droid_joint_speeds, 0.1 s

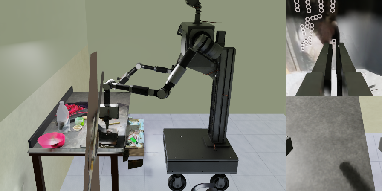R joints 111 -78 -88 -78 15 51 -6, 716 -412 73, 74 0 -67, 0 -100 0, 82. L joints -123 -89 111 -64 -12 91 -109, 695 367 42, 4 -2 -100, 100 1 4, 3. Torso joints 530. Base. Camera 441 2038 881, 1 -94 -34, -100 -1 0

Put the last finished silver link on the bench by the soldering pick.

[0.00, 0.00, 0.00, 0.00, 0.00, 0.00, 0.00, 0.00, -0.04, -0.09, 0.05, 0.07, 0.04, 0.00, -0.07, 0.99, 0.000, 0.000, 0.000, 0.00]
